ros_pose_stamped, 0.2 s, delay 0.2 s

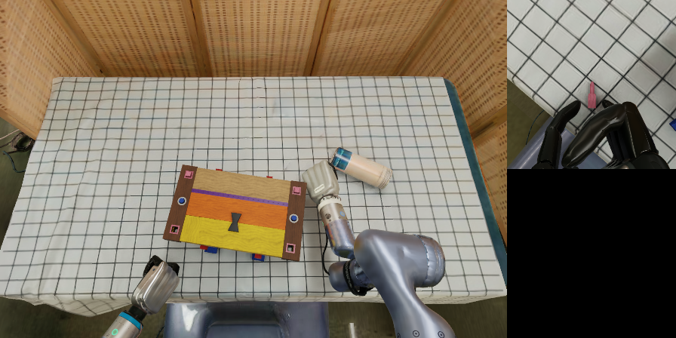R 484 -215 37, 8 -5 -100, 91 40 6, 19, tips -20 101 106, -40 119 134, -40 85 90, -52 87 72, -66 87 59. L 245 228 35, 23 26 -94, 66 -75 -5, 30, tips 16 95 111, 39 121 136, 33 85 81, 45 87 64, 61 89 53. Camera 204 -32 850, 37 1 -93, 1 -100 -1
right_pose: {position: {x: 0.4840, y: -0.2155, z: 0.0368}, orientation: {x: 0.547, y: 0.836, z: 0.003, w: 0.047}}
right_gripper: {position: 0.0189}
right_thumb: {thumb_x: -0.0204, thumb_y: 0.1006, thumb_z: 0.1055}
right_index: {index_x: -0.0401, index_y: 0.1192, index_z: 0.1336}
right_middle: {middle_x: -0.0403, middle_y: 0.0852, middle_z: 0.0896}
right_ring: {ring_x: -0.0516, ring_y: 0.0865, ring_z: 0.0723}
right_little: {little_x: -0.0660, little_y: 0.0870, little_z: 0.0592}
left_pose: {position: {x: 0.2451, y: 0.2277, z: 0.0354}, orientation: {x: -0.923, y: -0.342, z: -0.154, w: 0.082}}
left_gripper: {position: 0.0297}
left_thumb: {thumb_x: 0.0160, thumb_y: 0.0953, thumb_z: 0.1113}
left_index: {index_x: 0.0394, index_y: 0.1207, index_z: 0.1363}
left_middle: {middle_x: 0.0331, middle_y: 0.0850, middle_z: 0.0815}
left_ring: {ring_x: 0.0446, ring_y: 0.0868, ring_z: 0.0641}
left_little: {little_x: 0.0606, little_y: 0.0886, little_z: 0.0533}

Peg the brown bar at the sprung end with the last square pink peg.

right_pose: {position: {x: 0.4852, y: -0.2149, z: 0.0327}, orientation: {x: 0.547, y: 0.835, z: 0.011, w: 0.057}}
right_gripper: {position: 0.0251}
right_thumb: {thumb_x: -0.0201, thumb_y: 0.1008, thumb_z: 0.1048}
left_pose: {position: {x: 0.2442, y: 0.2261, z: 0.0287}, orientation: {x: -0.924, y: -0.340, z: -0.153, w: 0.082}}
left_gripper: {position: 0.0279}
left_thumb: {thumb_x: 0.0160, thumb_y: 0.0952, thumb_z: 0.1113}
left_ring: {ring_x: 0.0445, ring_y: 0.0868, ring_z: 0.0640}
